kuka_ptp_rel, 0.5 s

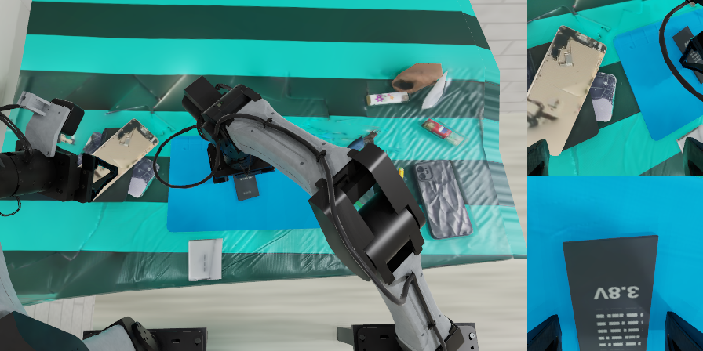R joints 42 131 102 -61 0 31, 323 62 16, 0 -1 -100, 20 -98 1, 63. L joints 30 84 69 -66 33 46, 285 294 168, 38 -40 -83, -36 -90 26, 83. Camera 53 27 814, 31 -1 -95, -2 -100 0

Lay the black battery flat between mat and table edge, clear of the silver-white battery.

R: PTP_REL {A1 0.02, A2 0.05, A3 0.31, A4 -0.30, A5 0.11, A6 -0.22}
R: GRIP(23.9)
L: PTP_REL {A1 0.03, A2 -0.02, A3 -0.27, A4 0.12, A5 0.10, A6 -0.03}
L: GRIP(83.4)
